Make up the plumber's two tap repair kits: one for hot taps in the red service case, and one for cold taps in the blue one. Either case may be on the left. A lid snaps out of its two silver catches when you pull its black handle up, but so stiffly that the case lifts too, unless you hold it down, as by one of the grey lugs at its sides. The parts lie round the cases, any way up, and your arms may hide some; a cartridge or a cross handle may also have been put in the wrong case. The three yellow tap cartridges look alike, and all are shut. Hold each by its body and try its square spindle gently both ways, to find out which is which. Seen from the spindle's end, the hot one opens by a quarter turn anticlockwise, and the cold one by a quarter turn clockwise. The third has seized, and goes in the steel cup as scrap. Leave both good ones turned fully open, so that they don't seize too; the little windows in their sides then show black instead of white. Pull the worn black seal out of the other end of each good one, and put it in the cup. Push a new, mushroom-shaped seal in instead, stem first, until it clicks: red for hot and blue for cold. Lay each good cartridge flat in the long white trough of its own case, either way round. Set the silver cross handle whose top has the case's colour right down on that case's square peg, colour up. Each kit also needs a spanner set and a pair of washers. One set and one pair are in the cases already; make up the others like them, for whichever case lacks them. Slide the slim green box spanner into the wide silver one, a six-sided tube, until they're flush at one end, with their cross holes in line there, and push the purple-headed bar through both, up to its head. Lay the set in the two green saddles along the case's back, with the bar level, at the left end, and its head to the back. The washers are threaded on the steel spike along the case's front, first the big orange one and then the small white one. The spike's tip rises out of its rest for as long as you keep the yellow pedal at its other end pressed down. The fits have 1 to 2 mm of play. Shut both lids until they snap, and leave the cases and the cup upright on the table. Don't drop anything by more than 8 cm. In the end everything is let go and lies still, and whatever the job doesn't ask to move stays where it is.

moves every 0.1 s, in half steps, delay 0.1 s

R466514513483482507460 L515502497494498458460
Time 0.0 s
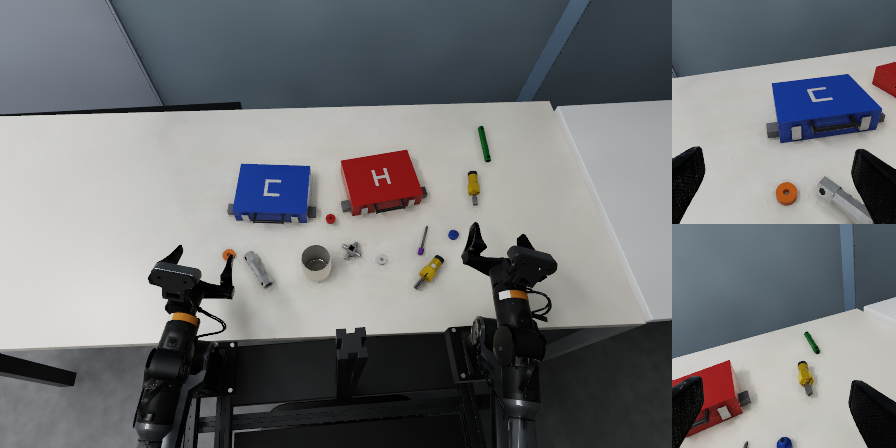C562 R578680342507515599596525489100 L431694336513527596598510484100

R433528526467466515460 L530506494488496414460
R397538540448454520460 L545510491478494382460
R379536550442452522460 L554512488472494369460
R369534557444460521460 L552512484467490368465
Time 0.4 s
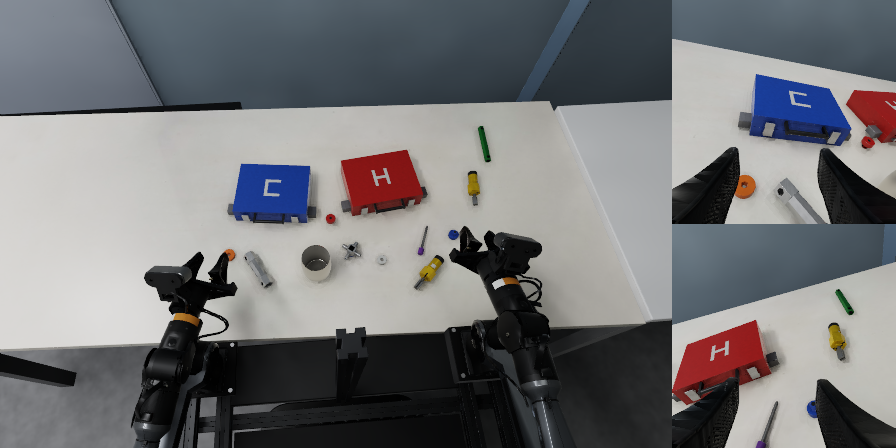C562 R564688346482542589594533504035 L437696334523526594591459490036

R366534559448470520465 L548512485463488366482
R364536560456482520481 L538478499463486395500
R363536561461490521500 L529446512465486420500
R364538563467498522500 L530462540447482446500
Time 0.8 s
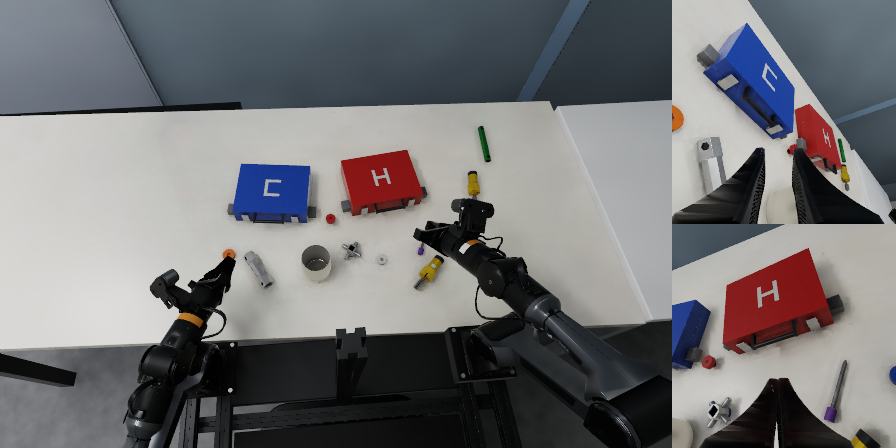C562 R543695354463564568589546505000 L443695333532529590549414510018

R362538564471502525500 L534496561426480458500
R362540564476508528500 L540538584414472462500
R362540564478510532500 L544556598412466465500
R360540565482510534500 L542574609421462471500
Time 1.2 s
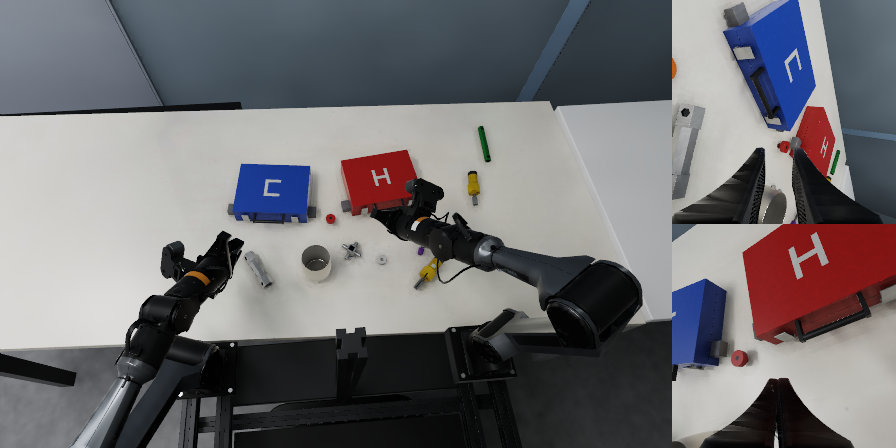C562 R521704364457571557583556493000 L448698345529560574525420555018

R357540563482508534500 L541584615431464479500
R354540559485508534500 L535580602447470485500
R356538558487508535500 L529574586459474489500
R375534550491504530500 L519544553477484494500
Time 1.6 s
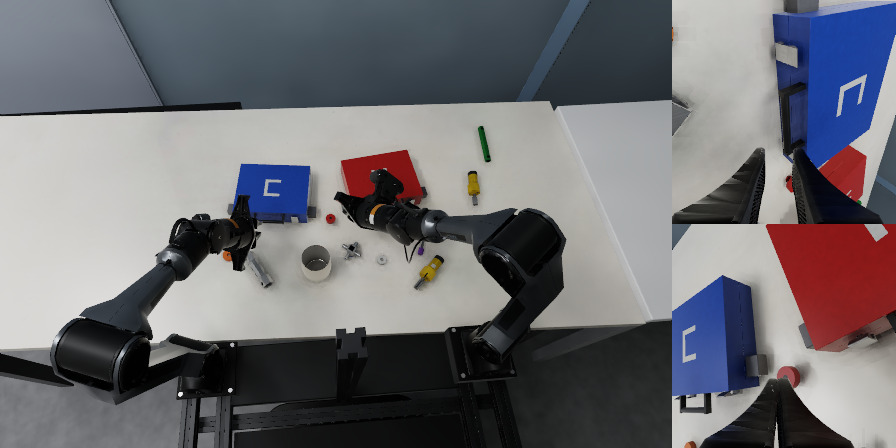C562 R499713374449568552571568481000 L454713362523581554508444582018

R392528544495502525500 L510522525489492495500
R431514527500500514500 L506506508495496496500
R464502515502498506500 L505502504
R483496507 L502500503
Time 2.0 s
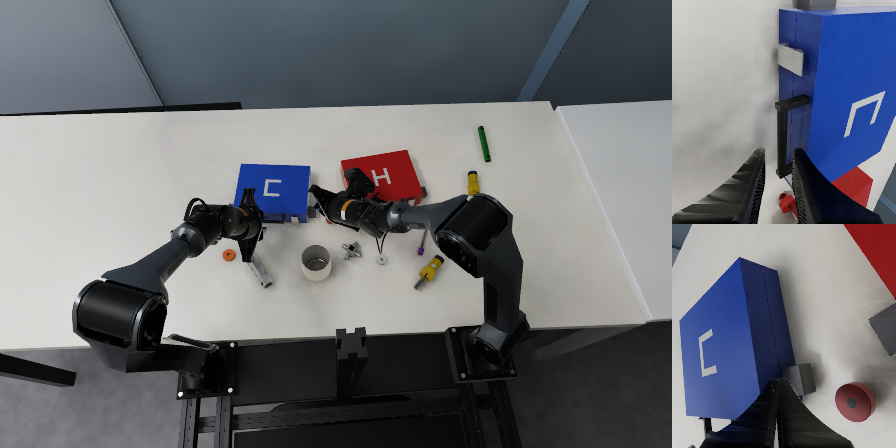C562 R486717379443565551564573478000 L455715365523583551504447585018

R490494507 L502500503
R493498504
R495500503
R494500502
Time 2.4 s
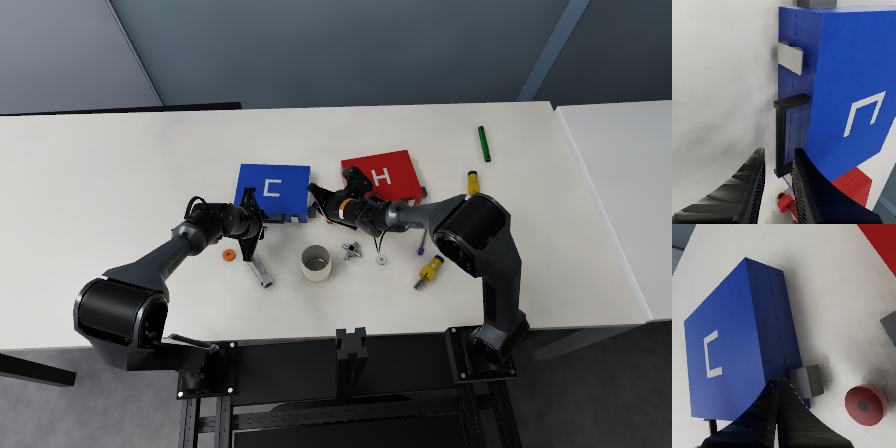C562 R485717379443564551564574478000 L455715365523583550503448585018

R496498501
hold
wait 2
R493512504 L506512508
R488526508501500502500 L510524515501500502500
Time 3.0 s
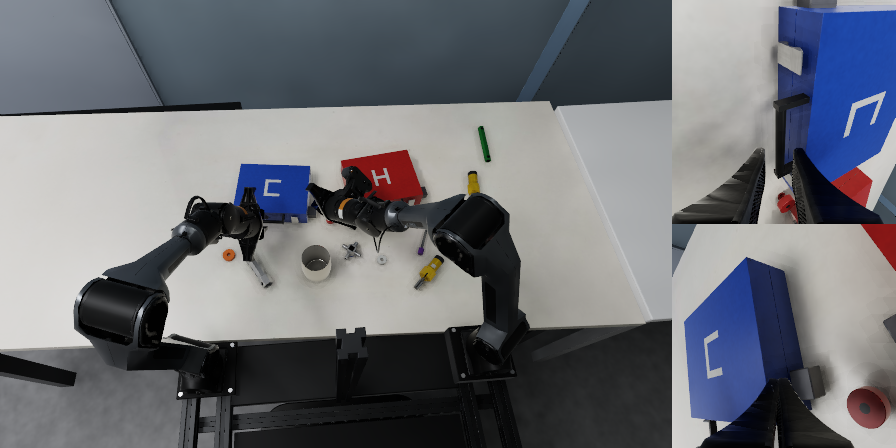C562 R485717380443564551564574478000 L455716365523584550503448586018

R488536508 L515530522
R490538507 L515530529
R494532506 L513524527
R496528505 L511522524
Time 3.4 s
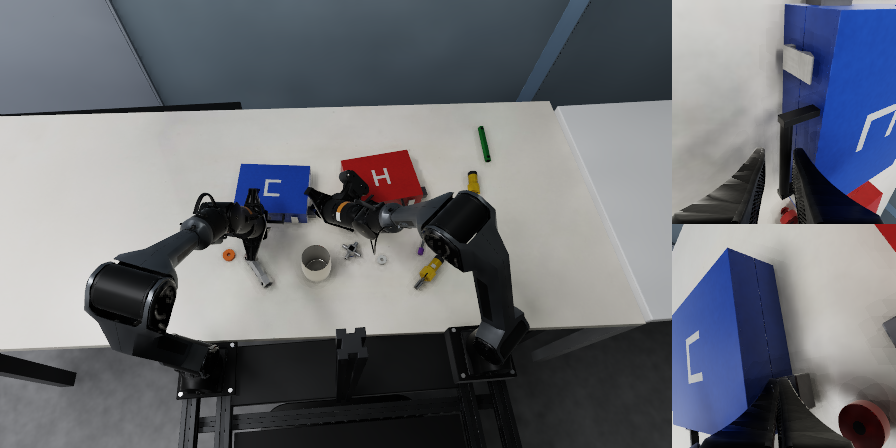C562 R484724381443564551564574479000 L456722368522584549503449586018

R498516504 L510512515
R499510503 L508502512506502498500
R504510499 L508496509506502498500
R504510499 L507494507
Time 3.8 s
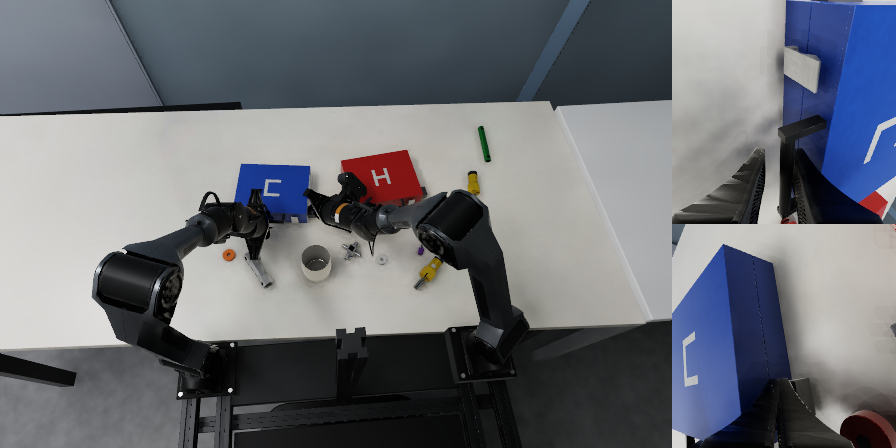C562 R483724381442562552563575480000 L457724369522584549503449586018

R506510498 L503496505
R505510497 L503496505
R505510497 L503498505
R505510497
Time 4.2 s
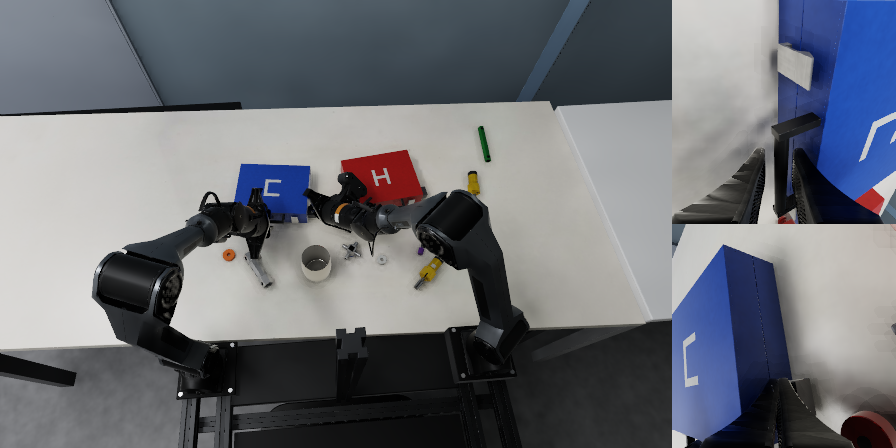C562 R483724381442562552563575480000 L457723370523583550503448585018

R505508497
R505508497 L501502497500500500482
R503508498 L501502497498500501482
R503508498 L499500498500500500493
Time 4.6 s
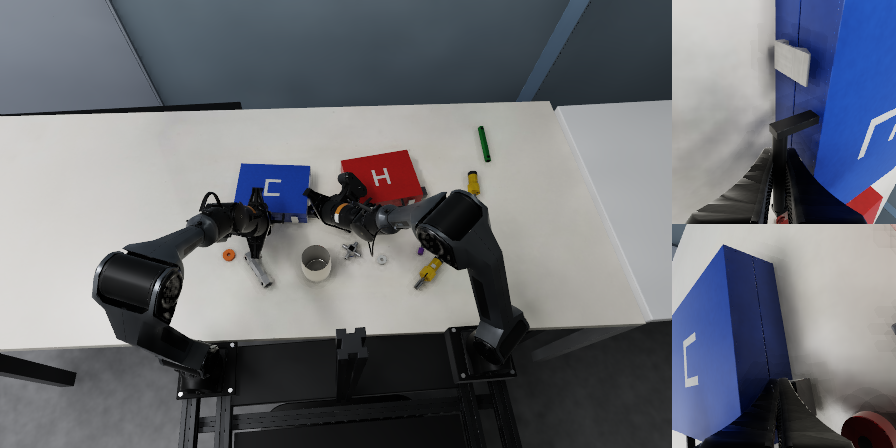C562 R482724381442562552562576480000 L457723370523583551504447585008

R503508498 L499500498500500500493
R503508498 L499500498500500500493
R503506498
R503506498
R503506498 L501486502
R502506496 L501472504
R503506498 L500462507
R503506498 L501452509
R503506498 L501454509
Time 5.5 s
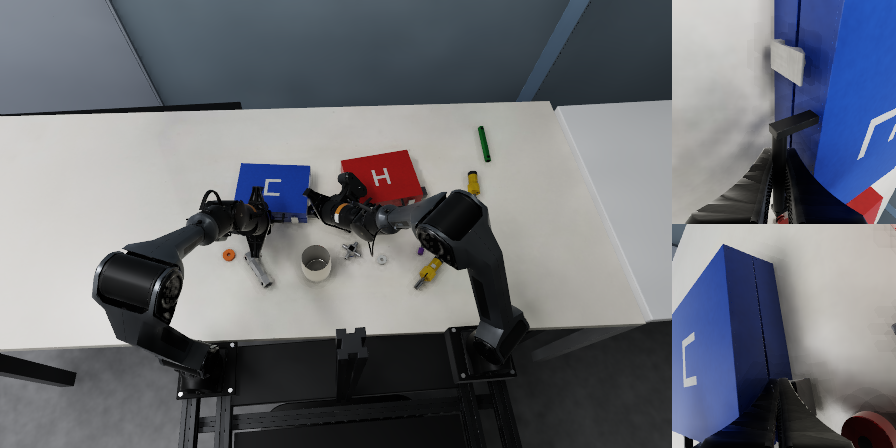C562 R482724381442562552562576480000 L458722370522585549503450586008

R502506496 L499462510
R503506498 L499470510507502500493
R503504498 L499474510507502500493
R503504498 L499474510507502500493
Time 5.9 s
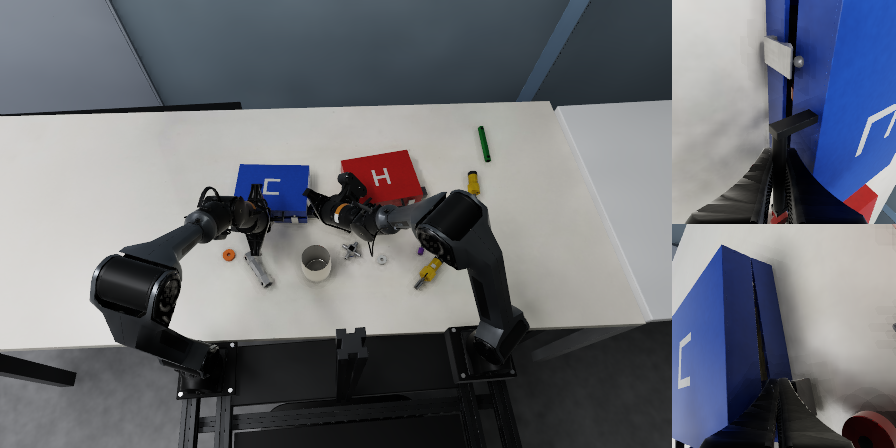C562 R482724381441562552562576480000 L458720370522585548502450587008

R503504498 L499474510507502500493
R502504499 L499478510507502500493
L498484508
L500490507
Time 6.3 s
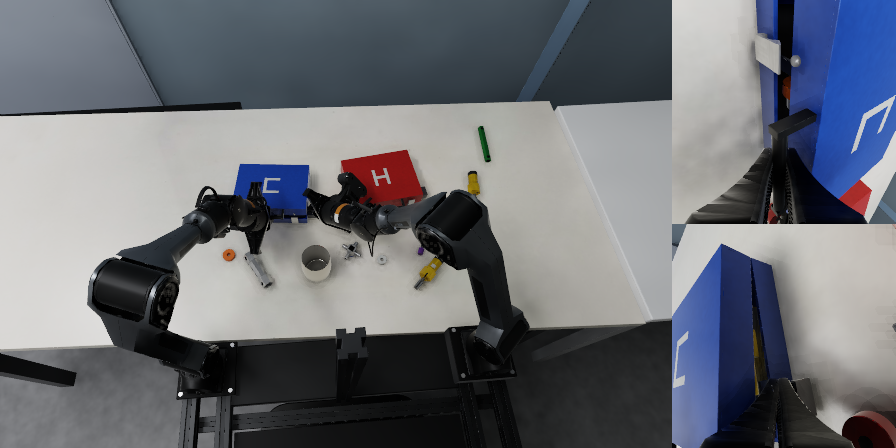C562 R482724381441562552562576480000 L458718371523584550502448586008

L499494506
L501498504
L501498504
L501498504
L501498504
L501498504
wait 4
L502496503501500502514
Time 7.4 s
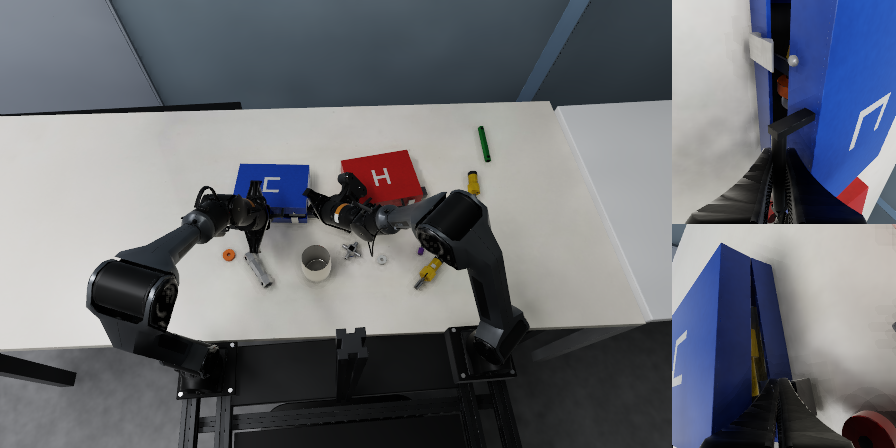C562 R482724381441562552562576480000 L458717371523583550503448585008

L503492505
L502470513503498498500
L504454517502496496491
L502438528502494496491
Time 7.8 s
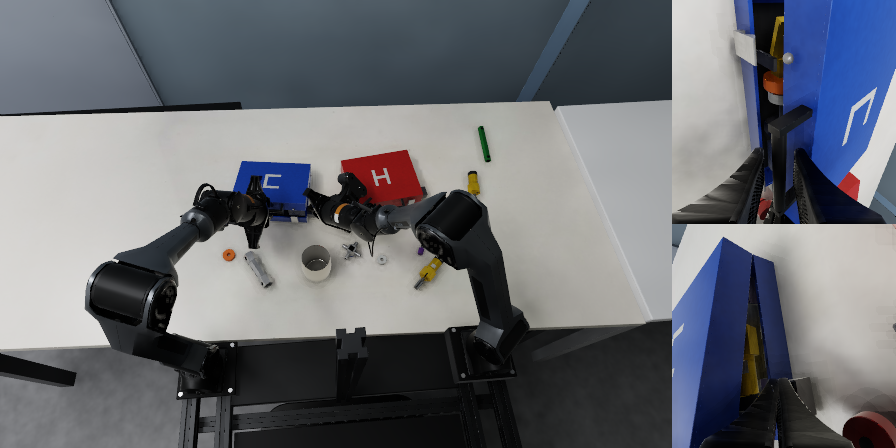C562 R482724381441562552562576480000 L458711374523581554506444582016

L501432533502494496495
L499436542499494498500
L496442548497494499500
L496456555494494499500
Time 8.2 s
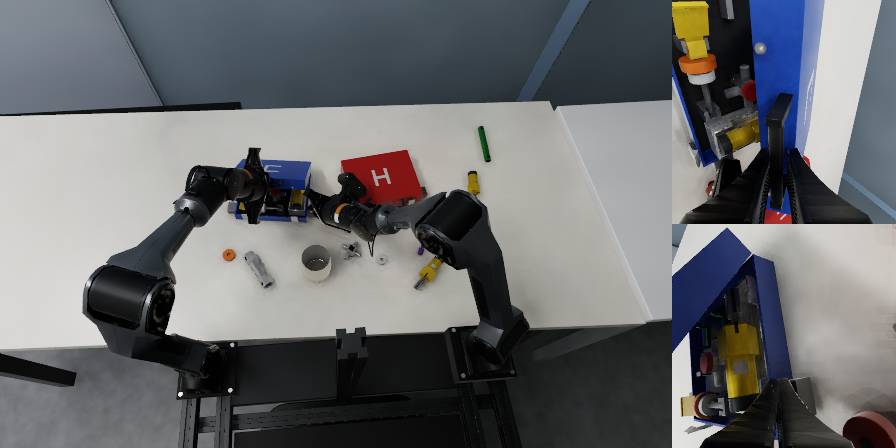C562 R482724381441562552562576480000 L459694386524574562505435576011

L495474561492494498500
L498492564492494498500
L497502567492496498500
L498514564490496499500
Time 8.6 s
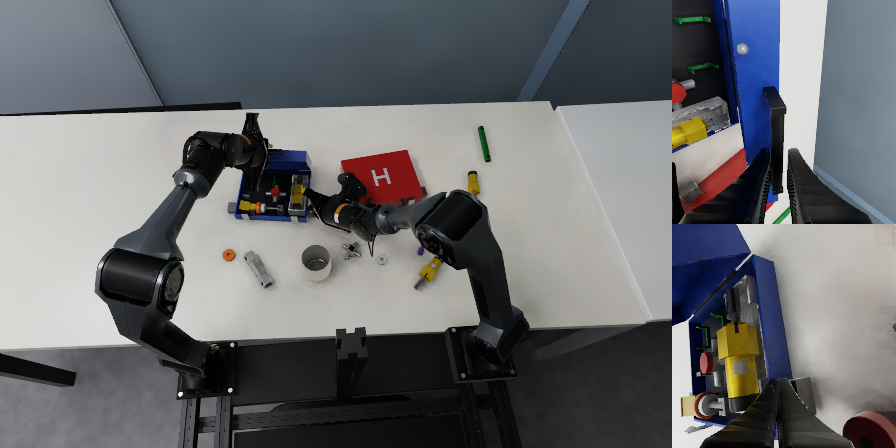C562 R482724381441562552562576480000 L460684400524570567504430572011

L498522562490496499500
L499530556490496499500
L500536553489496498500
L499544549489498498500
